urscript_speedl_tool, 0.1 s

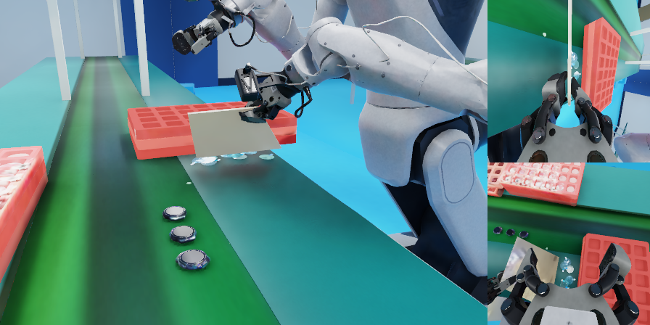R -157 65 1024, -73 56 -39, -48 -2 88, 121. L 7 202 894, -69 64 35, -27 -67 69, 4. Camera 366, 0 33 94, 100 0 0

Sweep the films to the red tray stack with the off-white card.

speedl(in_tool([0.000, 0.000, 0.000, 0.00, 0.00, 0.00]), a=5) # right
rq_move(0) # right
speedl(in_tool([0.002, -0.004, 0.000, 0.00, 0.00, 0.00]), a=5) # left
rq_move(255) # left
